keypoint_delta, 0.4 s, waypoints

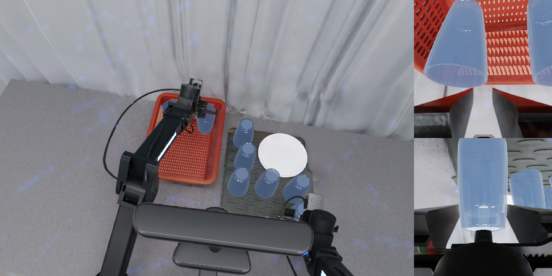R 322 931 267, 12 70 70, -98 -1 18, 62. L -15 900 650, 21 70 68, -97 4 25, 23. Camera 1048, 2 87 50, 100 -2 0

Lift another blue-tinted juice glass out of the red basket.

R500506501460499508541499494 L500515501496498502505497500
